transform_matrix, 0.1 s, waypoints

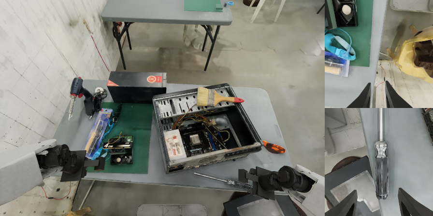R 244 -304 96, 4 20 -98, 97 -25 -1, 52. L 286 369 177, 0 1 -100, -100 -7 0, 19. Base. Head 0 58. Camera 160 59 840, 53 0 -85, 0 -100 -1
right matrix: 0.246 0.968 0.041 0.244 0.946 -0.249 0.205 -0.304 0.209 -0.011 -0.978 0.096; gripper: 0.052
left matrix: 0.066 -0.998 0.000 0.286 -0.998 -0.066 0.006 0.369 -0.006 0.000 -1.000 0.177; gripper: 0.019
base: 0.000 0.000 0.000
head: 0.000 1.013

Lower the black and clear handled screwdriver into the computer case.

right matrix: 0.250 0.966 0.070 0.245 0.943 -0.259 0.208 -0.304 0.219 0.014 -0.976 0.083; gripper: 0.053
left matrix: 0.074 -0.997 -0.005 0.286 -0.997 -0.074 0.010 0.369 -0.011 0.004 -1.000 0.176; gripper: 0.020
